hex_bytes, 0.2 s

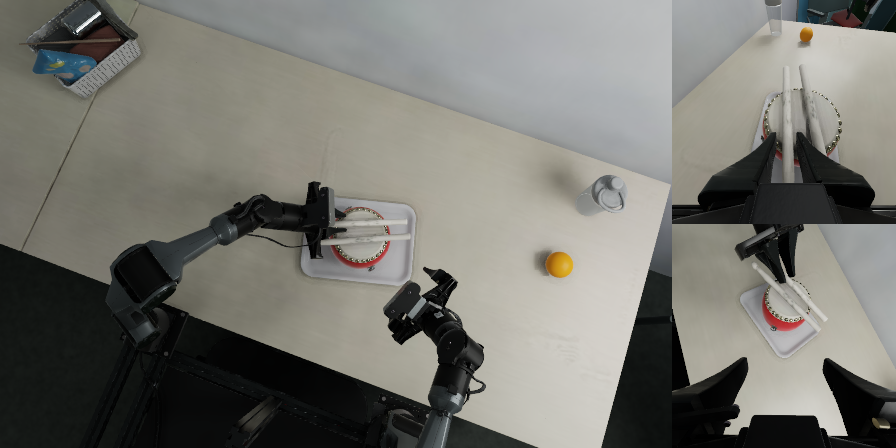R 146 1195 98, -27 81 52, 67 -23 71, 100. L 3 1259 255, 76 65 4, 4 2 -100, 24. Camera 1387, 0 98 20, 100 0 0

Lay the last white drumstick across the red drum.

80080080080080080000084D7F57BC806806808C30
